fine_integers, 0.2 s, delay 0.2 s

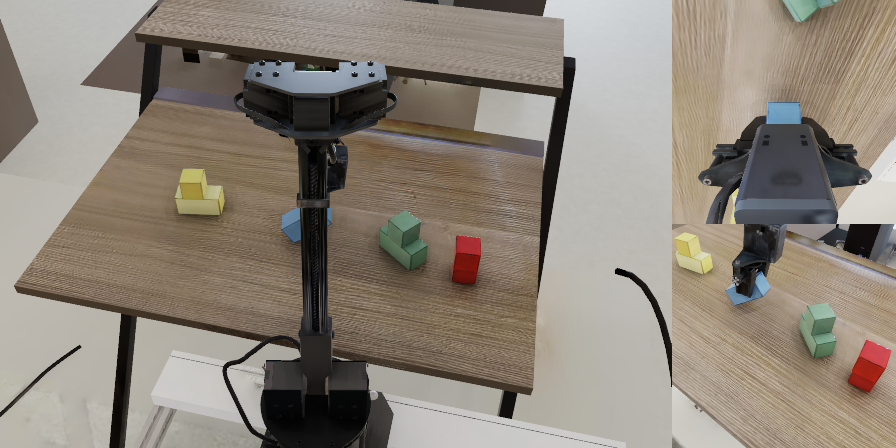R 286 80 48, -8 8 -99, -97 -24 5, 29. Camera -321 -91 646, 69 16 -70, 22 -97 0
28626,7959,4788,-24509,19303,1727,2899

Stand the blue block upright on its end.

28527,8873,5654,-25643,20632,-2253,1854
